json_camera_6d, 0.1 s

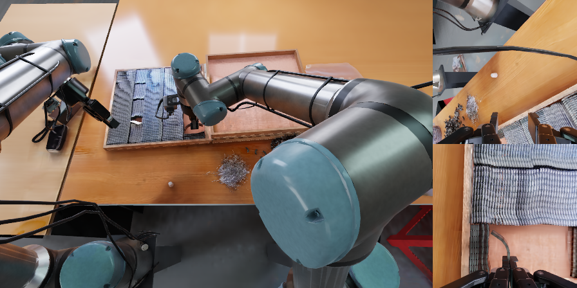R -80 -79 847, 0 39 92, -9 -92 39, 3. L -335 -64 716, 61 62 49, -60 -3 80, 42. Camera 787, -2 -42 -91
{"right": {"position": [-0.080, -0.079, 0.847], "rotation": [-0.996, 0.087, -0.035, -0.094, -0.915, 0.392], "gripper": 0.003}, "left": {"position": [-0.335, -0.064, 0.716], "rotation": [-0.514, 0.782, -0.352, -0.600, -0.035, 0.799], "gripper": 0.042}}

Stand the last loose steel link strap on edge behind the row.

{"right": {"position": [-0.079, -0.080, 0.850], "rotation": [-0.998, 0.067, -0.010, -0.065, -0.907, 0.416], "gripper": 0.000}, "left": {"position": [-0.335, -0.065, 0.716], "rotation": [-0.514, 0.782, -0.352, -0.601, -0.035, 0.799], "gripper": 0.042}}
